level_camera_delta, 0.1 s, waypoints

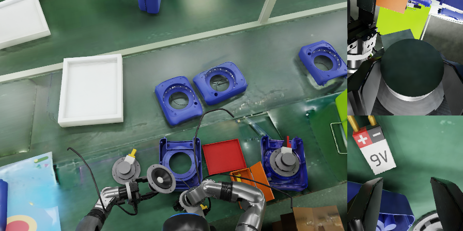R 20 1086 131, -29 96 -6, -81 -27 -52, 43. L -72 1030 193, 96 14 26, -29 25 93, 52. Camera 1167, 0 91 42, 100 0 0

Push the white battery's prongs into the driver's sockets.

R511515504518478486501 L499503498499499500459
